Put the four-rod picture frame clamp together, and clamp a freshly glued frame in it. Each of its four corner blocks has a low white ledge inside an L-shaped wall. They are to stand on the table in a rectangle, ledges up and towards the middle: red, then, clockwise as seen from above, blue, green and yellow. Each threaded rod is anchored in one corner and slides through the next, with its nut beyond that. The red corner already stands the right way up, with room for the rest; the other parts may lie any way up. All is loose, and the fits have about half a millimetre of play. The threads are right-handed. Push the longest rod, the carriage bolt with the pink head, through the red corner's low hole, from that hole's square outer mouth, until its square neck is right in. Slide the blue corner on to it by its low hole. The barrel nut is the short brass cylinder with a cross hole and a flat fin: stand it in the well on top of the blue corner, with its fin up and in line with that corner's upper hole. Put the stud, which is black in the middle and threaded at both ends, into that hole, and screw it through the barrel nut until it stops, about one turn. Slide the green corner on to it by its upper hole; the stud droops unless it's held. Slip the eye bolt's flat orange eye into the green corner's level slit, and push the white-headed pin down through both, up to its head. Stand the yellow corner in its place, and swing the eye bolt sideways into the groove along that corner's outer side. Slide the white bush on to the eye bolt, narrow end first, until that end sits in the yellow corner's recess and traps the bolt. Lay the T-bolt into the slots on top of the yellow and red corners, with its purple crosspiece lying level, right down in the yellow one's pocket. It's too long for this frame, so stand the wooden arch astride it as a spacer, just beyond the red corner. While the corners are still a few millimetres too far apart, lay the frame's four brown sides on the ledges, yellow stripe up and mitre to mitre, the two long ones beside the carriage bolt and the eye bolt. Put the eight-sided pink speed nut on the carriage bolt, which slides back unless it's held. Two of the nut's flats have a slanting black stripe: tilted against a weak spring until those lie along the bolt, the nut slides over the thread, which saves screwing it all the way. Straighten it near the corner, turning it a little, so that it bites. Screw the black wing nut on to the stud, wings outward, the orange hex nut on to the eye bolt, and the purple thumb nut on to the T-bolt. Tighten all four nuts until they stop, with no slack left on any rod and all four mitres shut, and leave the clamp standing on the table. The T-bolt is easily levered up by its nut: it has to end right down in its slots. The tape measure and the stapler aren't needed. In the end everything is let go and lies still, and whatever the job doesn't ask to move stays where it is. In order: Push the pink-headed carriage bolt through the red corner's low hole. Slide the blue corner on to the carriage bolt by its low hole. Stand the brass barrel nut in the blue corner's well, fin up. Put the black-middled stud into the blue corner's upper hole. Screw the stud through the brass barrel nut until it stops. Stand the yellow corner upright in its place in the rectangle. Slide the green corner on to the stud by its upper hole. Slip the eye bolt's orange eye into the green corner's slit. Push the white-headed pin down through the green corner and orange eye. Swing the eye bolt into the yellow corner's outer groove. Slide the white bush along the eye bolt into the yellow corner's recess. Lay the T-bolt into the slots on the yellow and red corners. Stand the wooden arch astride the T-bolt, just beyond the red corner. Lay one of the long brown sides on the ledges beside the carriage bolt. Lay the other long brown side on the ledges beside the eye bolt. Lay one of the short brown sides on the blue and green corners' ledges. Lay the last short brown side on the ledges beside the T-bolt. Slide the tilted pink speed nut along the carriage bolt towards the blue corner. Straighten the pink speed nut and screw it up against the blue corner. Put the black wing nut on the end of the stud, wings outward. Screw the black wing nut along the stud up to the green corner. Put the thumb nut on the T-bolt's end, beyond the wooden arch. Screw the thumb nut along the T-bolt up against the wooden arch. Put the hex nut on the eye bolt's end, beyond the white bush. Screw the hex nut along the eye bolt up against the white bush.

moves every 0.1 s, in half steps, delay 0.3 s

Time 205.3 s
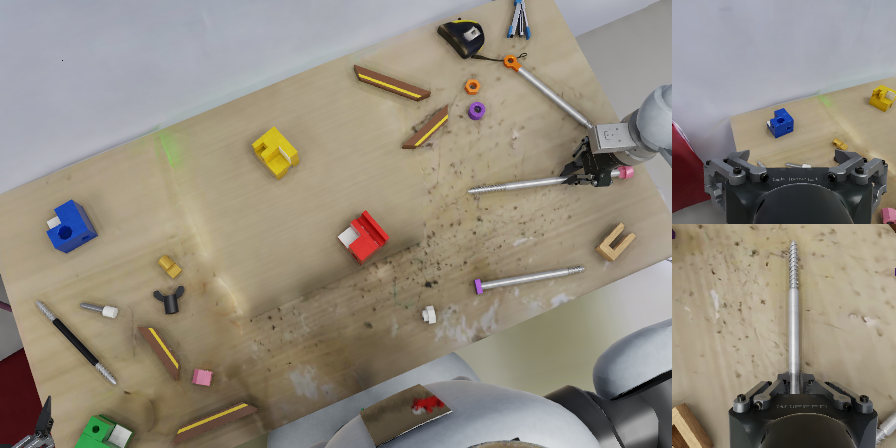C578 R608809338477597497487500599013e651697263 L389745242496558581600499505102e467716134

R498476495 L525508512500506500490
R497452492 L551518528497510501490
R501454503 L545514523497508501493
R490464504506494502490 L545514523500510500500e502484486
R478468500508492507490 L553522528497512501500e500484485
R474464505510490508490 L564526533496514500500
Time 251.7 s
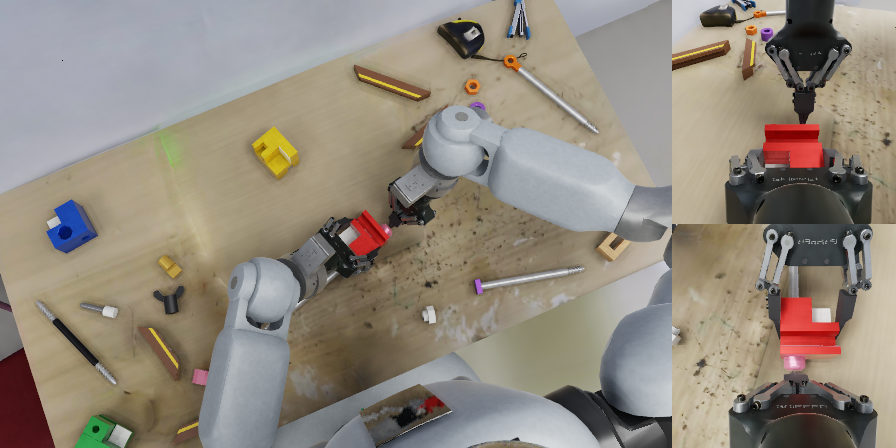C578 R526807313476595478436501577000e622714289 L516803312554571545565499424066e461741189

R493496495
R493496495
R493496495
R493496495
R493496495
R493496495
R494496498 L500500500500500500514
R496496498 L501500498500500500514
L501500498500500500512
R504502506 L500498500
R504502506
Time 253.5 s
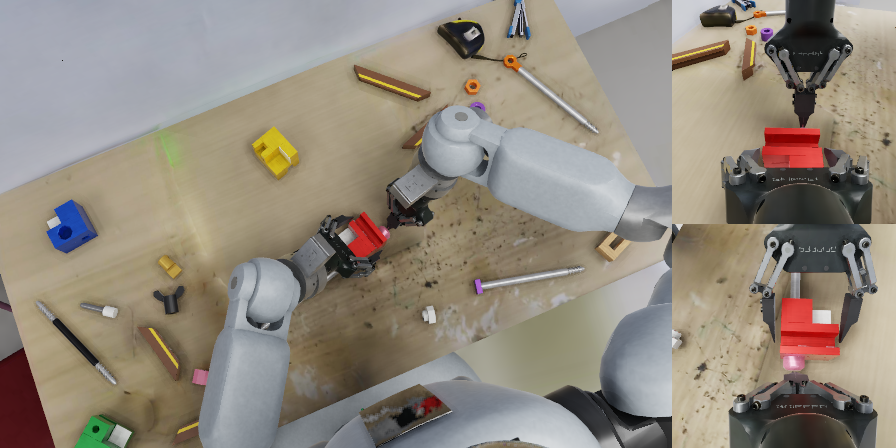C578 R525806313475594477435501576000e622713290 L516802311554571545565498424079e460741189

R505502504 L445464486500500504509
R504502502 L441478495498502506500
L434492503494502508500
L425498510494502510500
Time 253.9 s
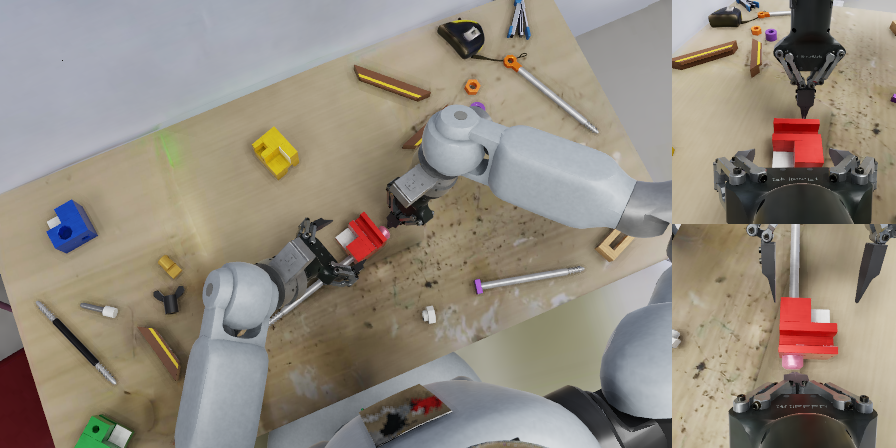C578 R525806313475594478435501576000e622712291 L507794307553573544565499424091e453739186

L453500504496500505500e495500511
L450500506495500507500e503502510
Re503490510 L445500503493502506500
Re502488512 L422498511494500510500
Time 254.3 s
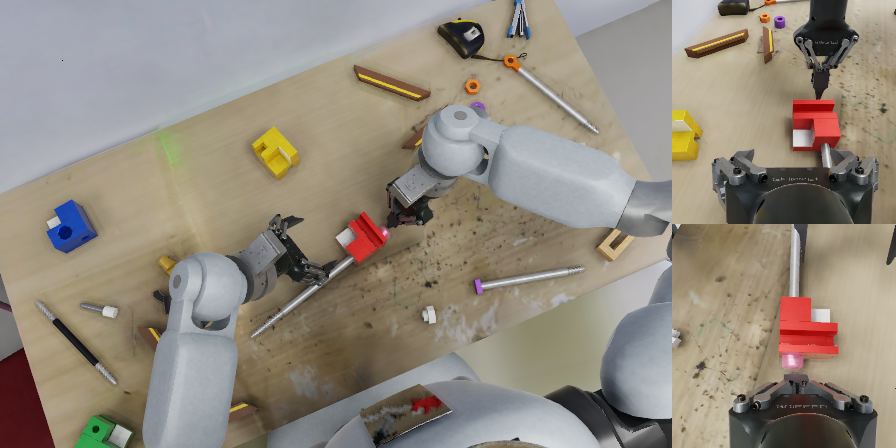C578 R525806313475594478435501576000e622712291 L494792307549577540563500423092e445737188

L451502504495500507500
L455502505495502507500
L438502503494502508500e479492520
L422500507494502510500e474488522
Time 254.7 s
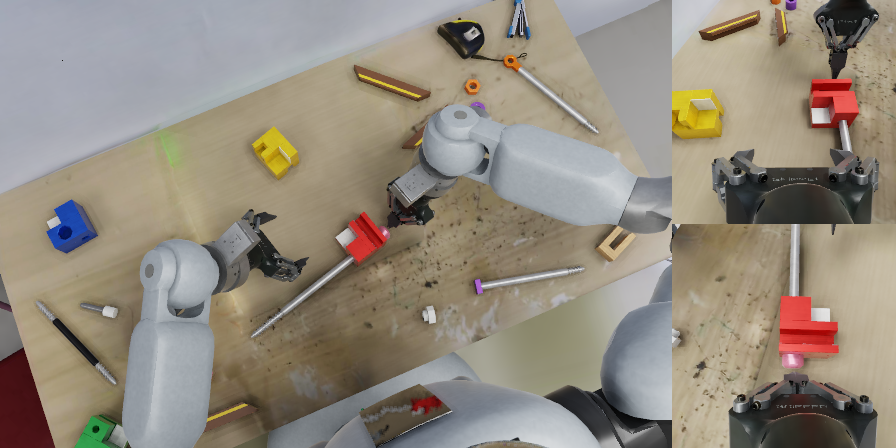C578 R526806313475594478435501576000e623711292 L482792308545581536563500422092e442736192

L455500503496500505500
L450500506497500507500
L438502503493502508500
L423500508494502510500
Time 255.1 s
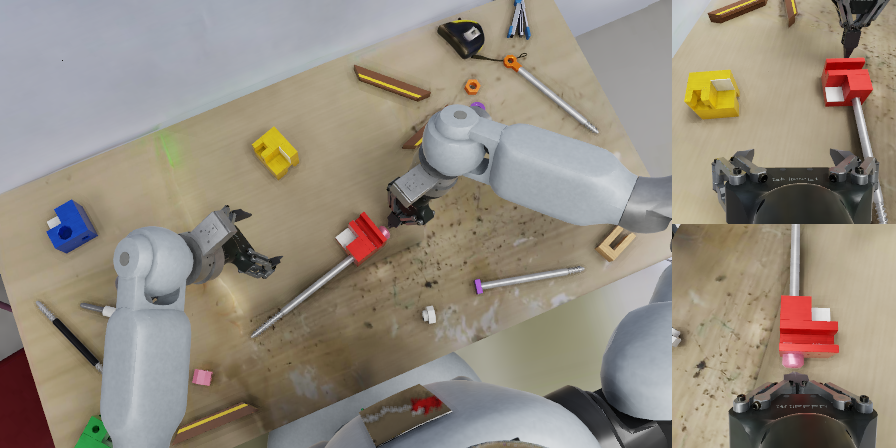C578 R526806313475594478435501576000e623710293 L471792309541585532561500421092e437734196

L453502504495500507500
L456504501495500507500
Re501490509 L441502502493502508500e457470521
Re501490509 L422500505491502511500e448462526
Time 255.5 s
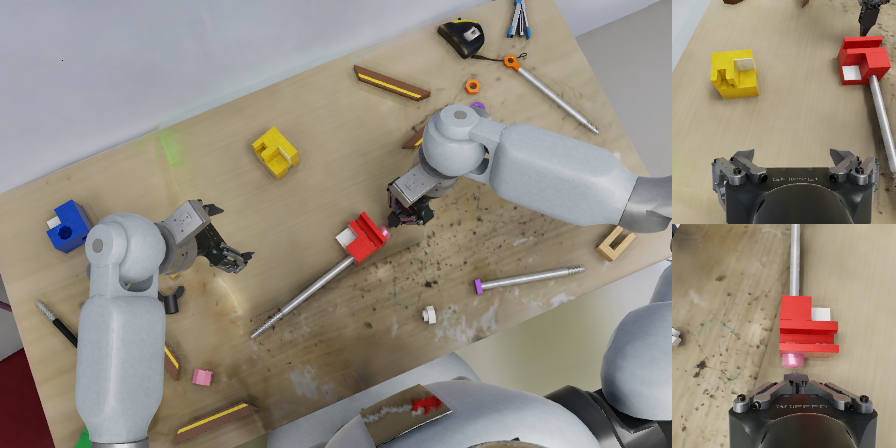C578 R526806313475594478435501576000e623710293 L459791310537588529561501421092e431730199

L449502503494502508500
L456502501495502507500
L442502500493502508500
L424500506494502510500
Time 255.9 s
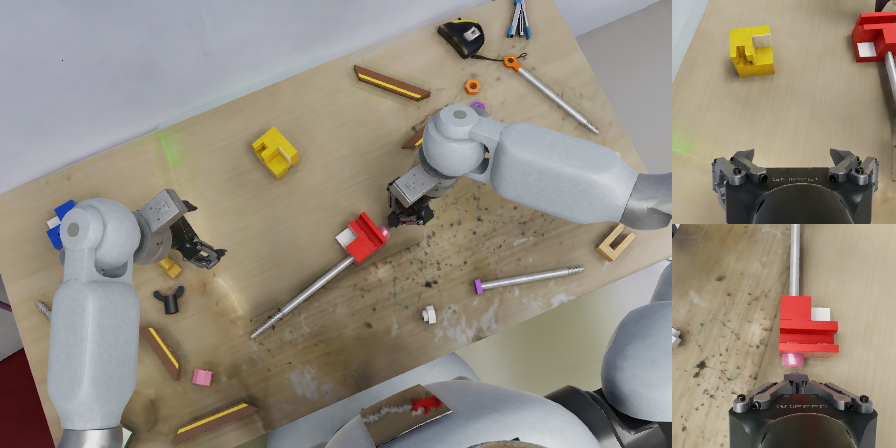C578 R526806313475594478435501576000e623709294 L448791311532592525560501420092e424726203

L454502503495500507500e466468514
L454502501493500506500e463464515
L435502499492502510500
L425500504494502510500
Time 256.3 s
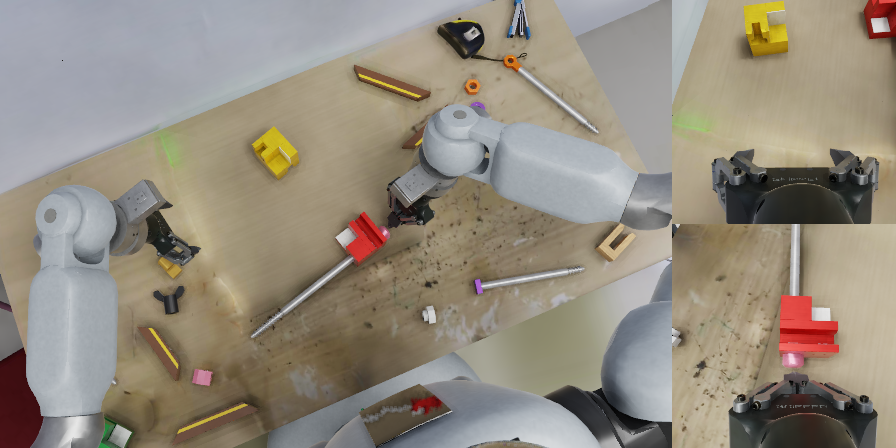C578 R526806313475594478435501576000e623709294 L436791312527594520558501419092e419721207

L452504500495502507500
L452502500493500506500e476470516
L439502501493502508500e471462523
L420498506494502510500
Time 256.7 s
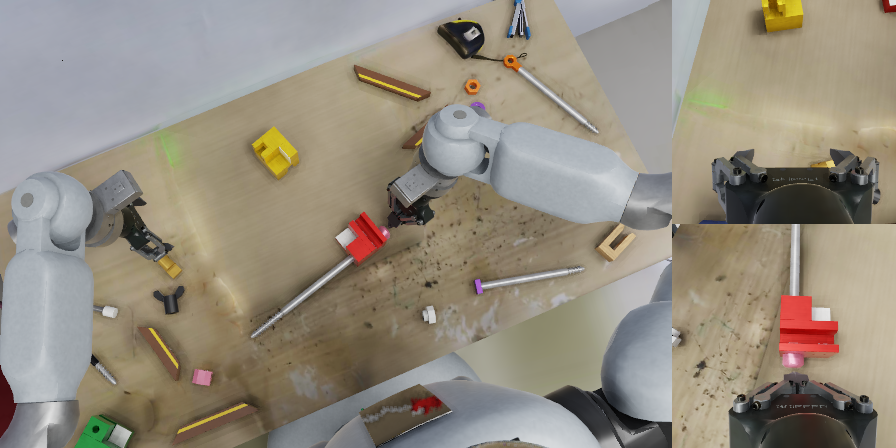C578 R526806313475594478435501576000e623709294 L424790312521596516557501418092e413715211

L452502500495500507500
L454502501495500507500
L439502501493502508500e483466525
L427500505492500510500e480460533
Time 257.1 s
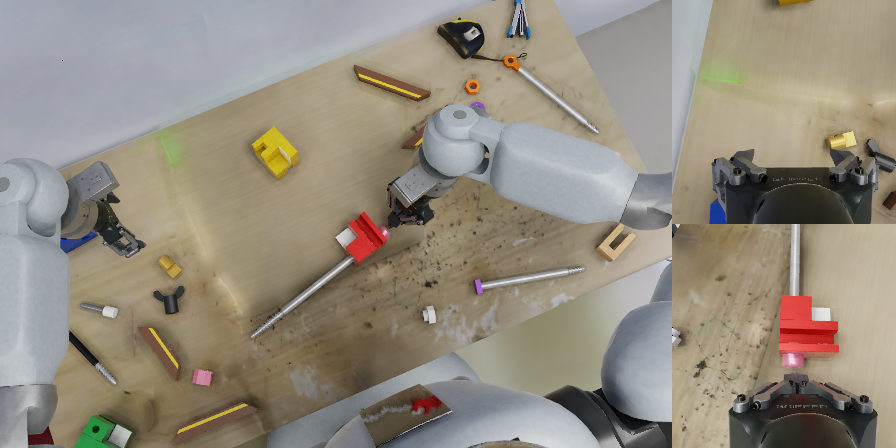C578 R526806313475594478435501576000e623709294 L412790313516598512556501417092e409709216

L449502498495500507500
Re501492507 L451502499495500507500
Re501492509 L444502501493502508500
L445500503494502508500
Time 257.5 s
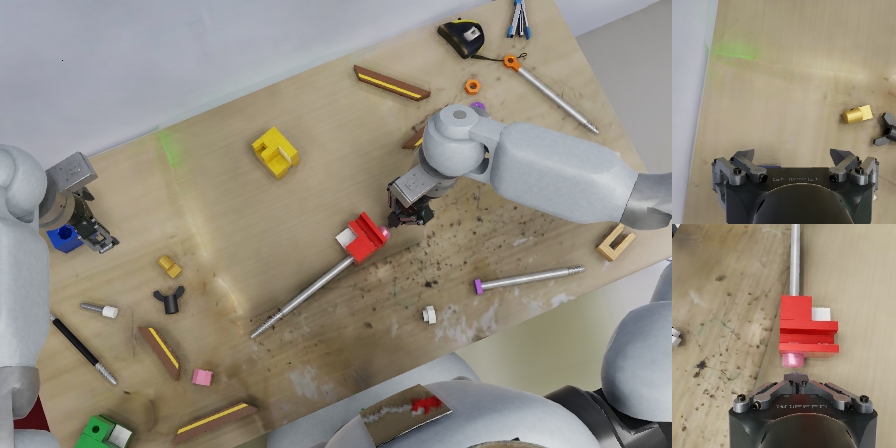C578 R526806313475594478435501576000e623709294 L400790314510599507555501416092e407703221

L456502501495500507500e490470524
L474502500e489470517
L472500499497500503500
L474502500497500503500
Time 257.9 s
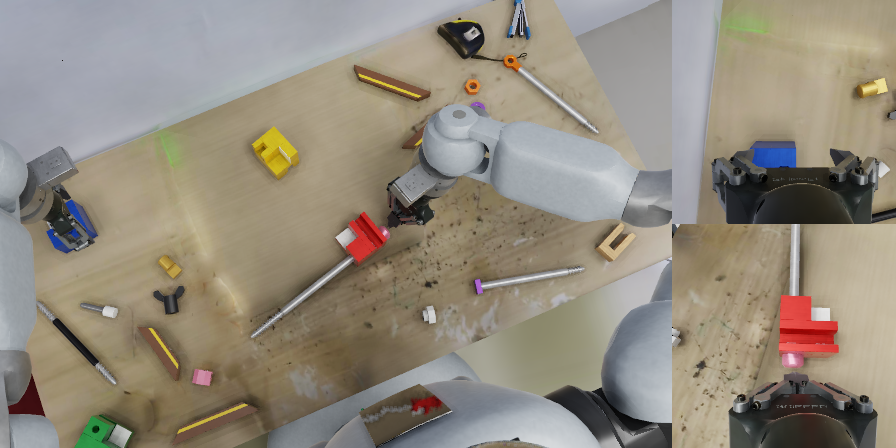C578 R526806313475594478435501576000e623708295 L390790314505600504554500416092e406700225

L479500504
L484500502497502503500
L487500501e495480513
L492500503e494478510
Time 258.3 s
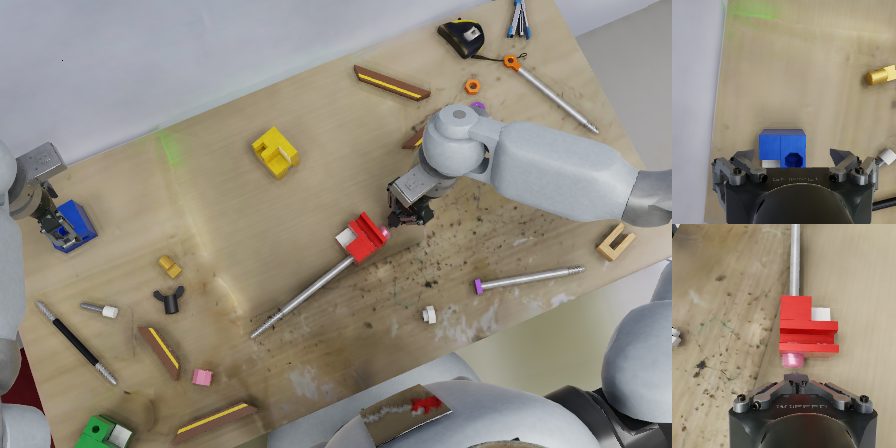C578 R526806313475594478435501576000e623708295 L385789315503600502554500416092e405696228

L484500498
L486502498499500502500
L488502502
L492500503499500502500
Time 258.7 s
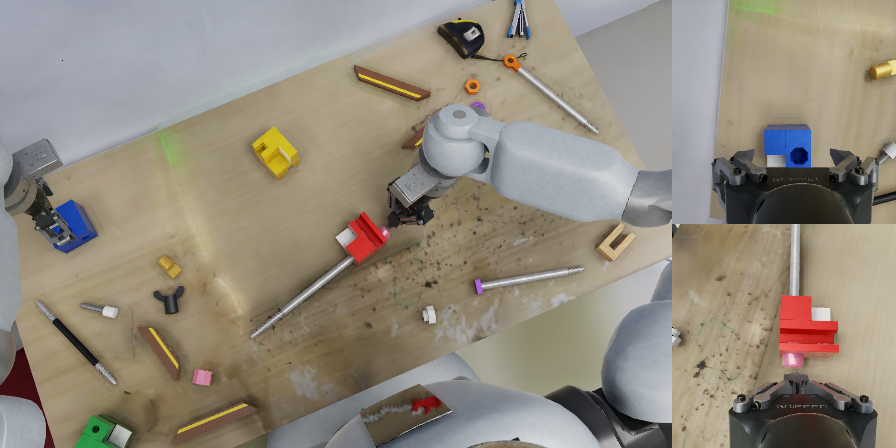C578 R526806313475594478435501576000e623708295 L382789315502600501553500415092e405693231

Le497486507
Le498488506
L496502498
L496502498
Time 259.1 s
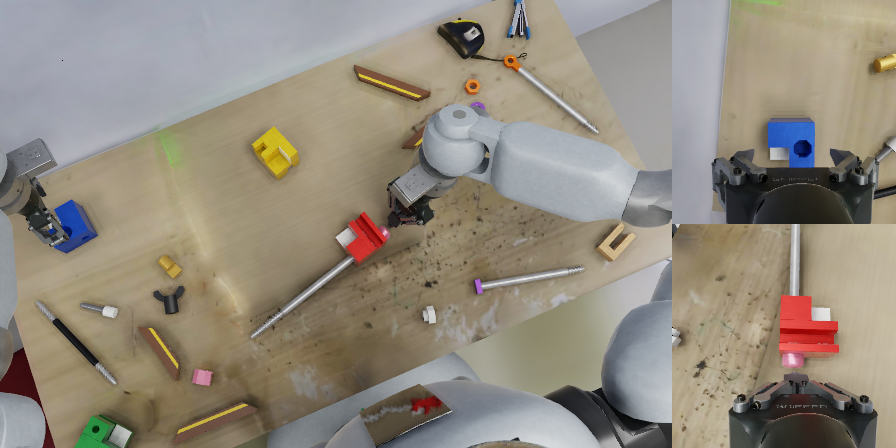C578 R526806313475594478435501576000e623708295 L380789315501600500553500415092e405693232

hold
hold
hold
hold
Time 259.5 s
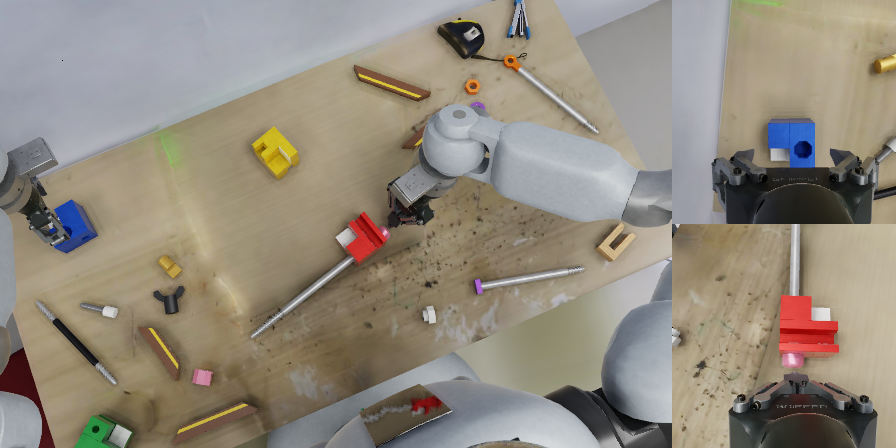C578 R526806313475594478435501576000e623708295 L380789315500600500553500415092e405691232

L501522498
L500540496
L503534493
L502526496
L502528501
L503528497
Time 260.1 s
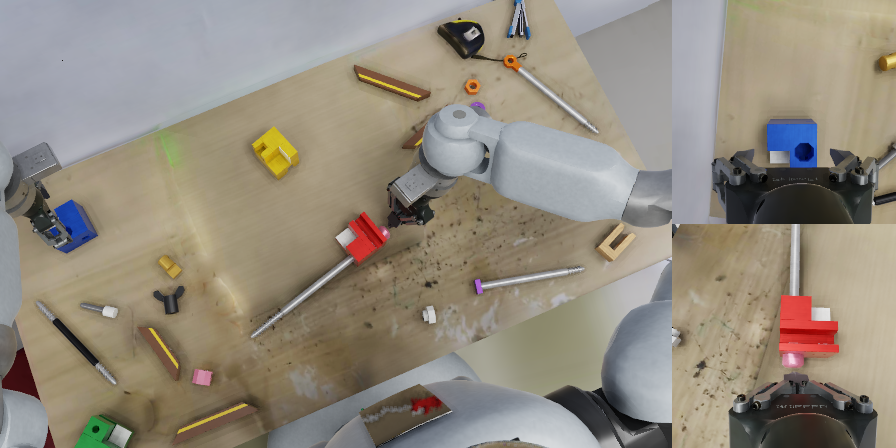C578 R526806313475594478435501576000e623708295 L380794315500600500553500415092e406693233

L502518496
L502514501e502494512
L503514503e503492514
L499512502
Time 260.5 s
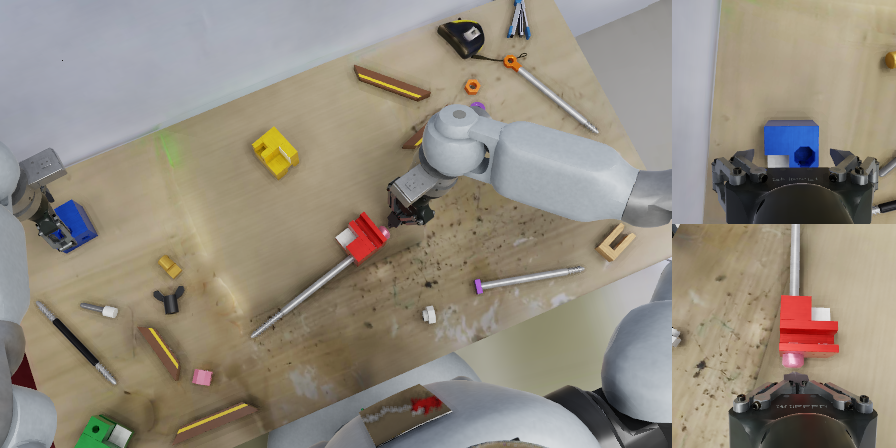C578 R526806313475594478435501576000e623708295 L380799315500600500553500415092e407695234

L502510501
L506510502
L506512502
L504512502
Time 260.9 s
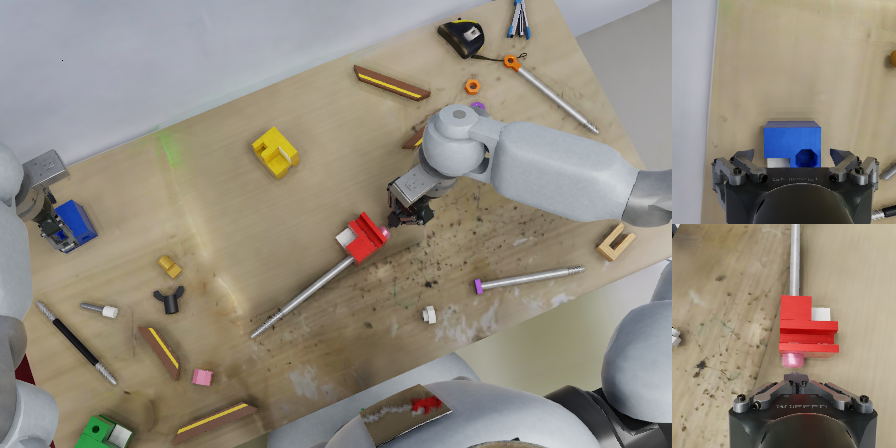C578 R526806313475594478435501576000e623708295 L380801315500600500553500415092e408694235

L503508499
L503504499498500499460
L503502499498500499460
L502500501500500500460
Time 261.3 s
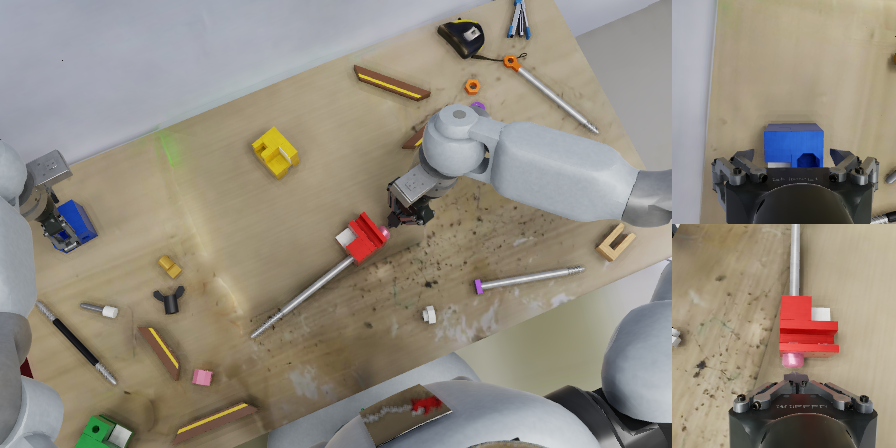C578 R526806313475594478435501576000e623708295 L380803315500600500553500415092e409695236

L502500501500500500460
L502500501500500500460
L502500501500500500460
hold
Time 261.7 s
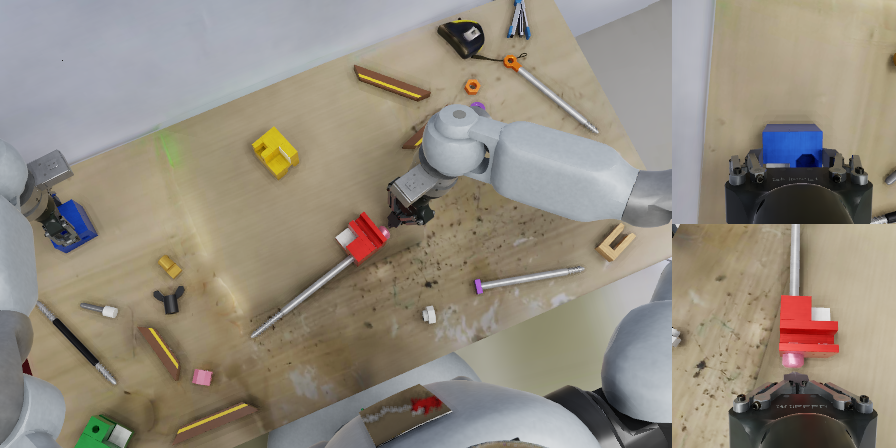C578 R526806313475594478435501576000e623708295 L380803315500600499553499415066e409695237

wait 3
L507470505
L513440510
L531432498502514501490
L551442476502526501490
L565470457501532498490
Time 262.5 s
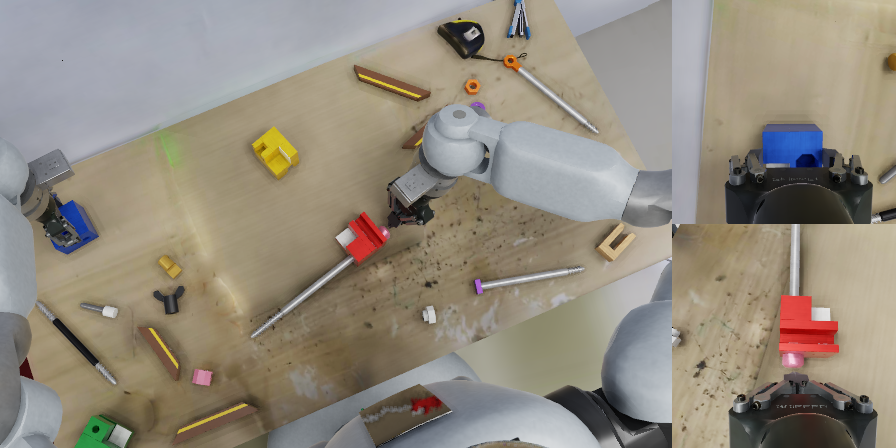C578 R526806313475594478435501576000e623708295 L381802314500600498553498415066e408694236

L566486460503534499490
L550494468502526501490
L547494470500526500490e481478468
L551492465501530498490e479476466
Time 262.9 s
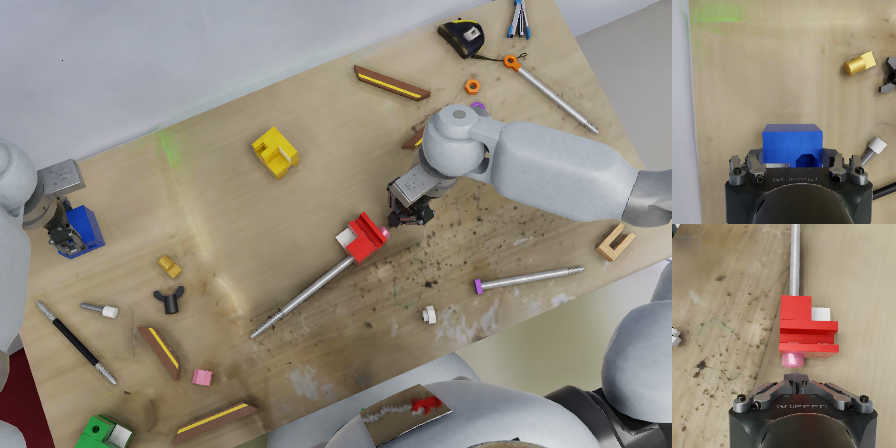C578 R526806313475594478435501576000e623708295 L390792309500600499538499408066e401690225

L543494468501524498490
L545494469502522501490
L552496463502528501490
L545496469501524498490
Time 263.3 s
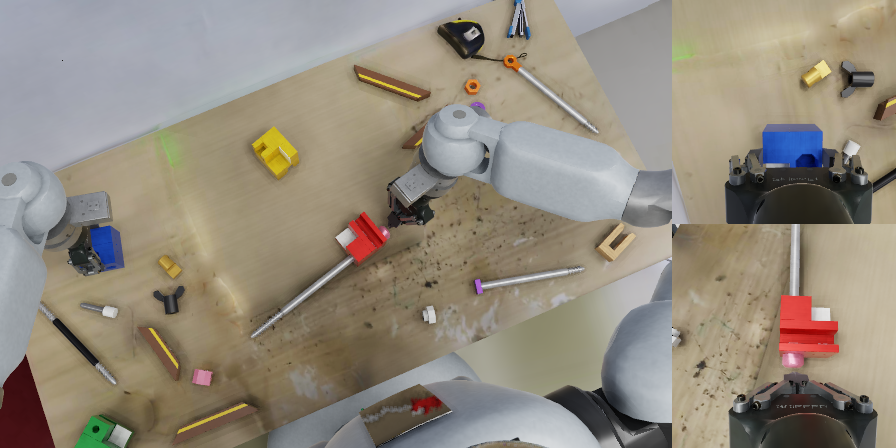C578 R526806313475594478435501576000e623708295 L400791301500600499520499402066e397687217

L547496470501524498490
L549494464502528501490
L546496467500524500490e492482484
L547496470501524498490e493480486
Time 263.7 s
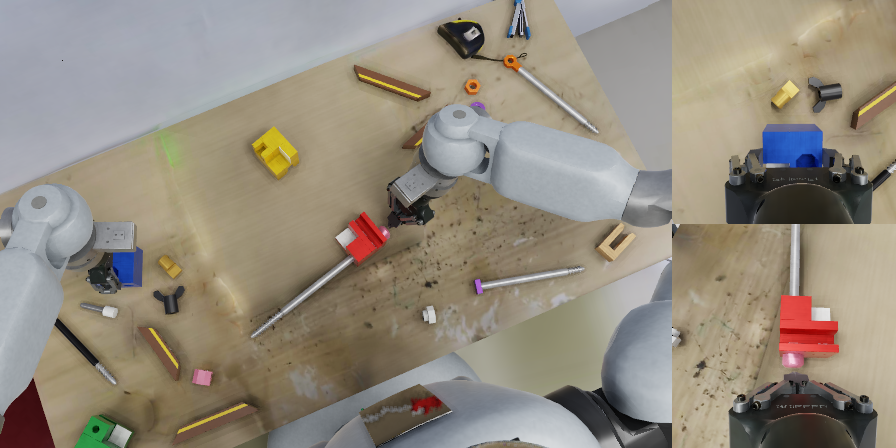C578 R526806313475594478435501576000e623708295 L409791294500600499503499400066e395686211

L549494464502528501490
L544496466500524500490
L550496468501524498490
L547496463502528501490
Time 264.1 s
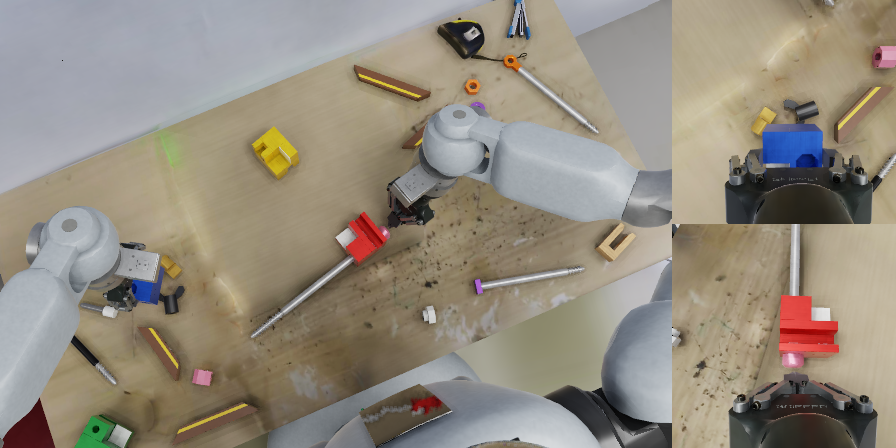C578 R526806313475594478435501576000e623708295 L419791286499600499484499401066e394683207

L545496464500524500490
L548496468501524498490
L549496464501528498490
L545498464499522497490
